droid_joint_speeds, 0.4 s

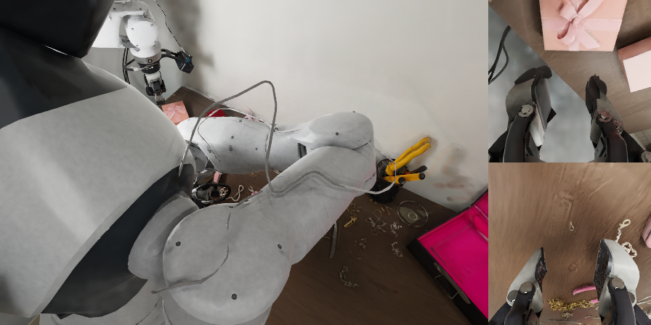R joints -4 -85 -29 -101 -24 -11 67, 233 24 38, 0 -1 -100, 90 44 0, 50. L joints 19 -31 -8 -86 13 -4 -72, 413 364 93, 0 0 -100, -51 -86 0, 33. Camera -79 -331 846, 48 35 -80, 60 -80 0

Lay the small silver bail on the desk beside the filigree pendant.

[-0.04, -0.06, 0.01, 0.04, 0.00, 0.03, 0.01, 0.58, 0.00, 0.00, 0.00, 0.00, 0.00, 0.00, 0.00, 0.72]
